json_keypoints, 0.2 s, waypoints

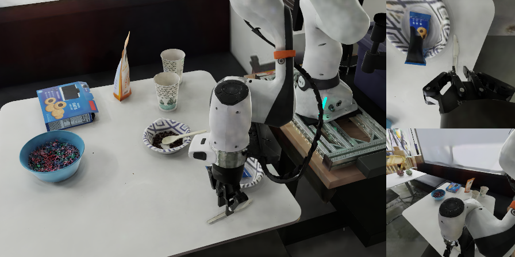R 441 328 43, -1 4 -100, -21 98 4, 31. Camera 737 934 852, -25 -73 -64, -95 32 1
{"arm": {"points": [442.7, 323.2, 162.8, 446.9, 303.0, 42.0, 436.1, 352.4, 43.9]}}

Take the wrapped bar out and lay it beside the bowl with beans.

{"arm": {"points": [409.1, 270.1, 207.2, 418.2, 230.4, 87.3, 399.9, 309.4, 87.2]}}
